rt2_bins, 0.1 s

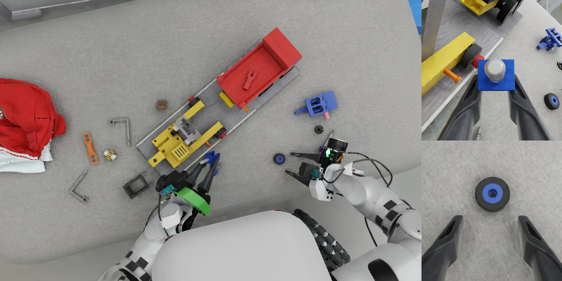R 200 -190 8, 45 62 -64, 87 -48 14, 40. L 245 -7 69, 72 -67 -18, -54 -70 46, 19. Camera 204 9 1023, 9 -3 -100, -22 -97 1

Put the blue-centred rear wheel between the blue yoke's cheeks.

0 128 129 128 128 128 128 0 128 128 128 128 128 128 255
